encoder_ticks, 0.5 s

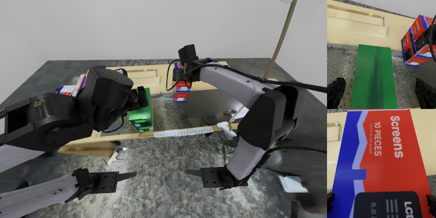R joints 22 115 100 -31 18 19, 525 -155 180, 72 -6 -69, -8 -100 0, 87. L joints -51 74 72 -40 -34 -44, 297 95 277, 82 -12 -56, 1 -97 23, 94. Camera 47 -14 566, 53 -3 -85, -4 -100 1
2298,3360,3186,1690,2257,2259,87,1466,2890,2863,1591,1660,1548,94

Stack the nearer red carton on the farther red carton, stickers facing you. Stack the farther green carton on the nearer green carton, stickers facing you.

2296,3337,3204,1690,2257,2257,70,1467,2902,2887,1544,1679,1563,94
